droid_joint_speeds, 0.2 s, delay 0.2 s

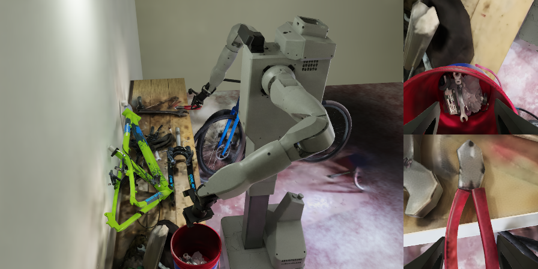R joints 34 -94 31 89 -101 14 0, 342 -692 25, 63 -11 -77, -17 -99 0, 52. L joints 3 101 -33 -92 37 5 53, 451 604 240, 18 -28 -94, -92 -39 -6, 56. Camera 534 1576 1332, -9 -82 -56, -99 11 0

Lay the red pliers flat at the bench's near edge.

[-0.08, -0.39, 0.19, 0.32, -0.21, 0.08, -0.03, 0.76, 0.10, 0.12, -0.08, -0.20, 0.16, 0.05, -0.07, 0.22]
